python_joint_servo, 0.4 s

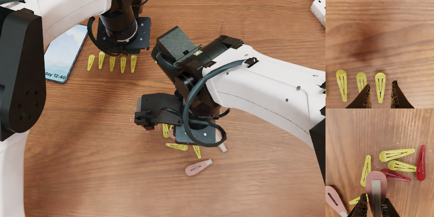R joints 39 105 68 -47 -6 -51, 264 -15 49, 4 16 -99, 100 3 4, 16. L joints -17 128 98 -50 -4 -18, 450 111 38, 19 0 -98, 0 -100 0, 18. Camera -6 -24 699, 44 8 -90, 7 -100 -6
right.servo_j([0.681, 1.839, 1.185, -0.824, -0.106, -0.888])
right.gripper.move(0.016)
left.servo_j([-0.298, 2.227, 1.715, -0.869, -0.069, -0.315])
left.gripper.move(0.018)

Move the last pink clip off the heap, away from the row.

right.servo_j([0.681, 1.808, 1.182, -0.825, -0.108, -0.888])
right.gripper.move(0.000)
left.servo_j([-0.298, 2.182, 1.717, -0.869, -0.071, -0.314])
left.gripper.move(0.017)
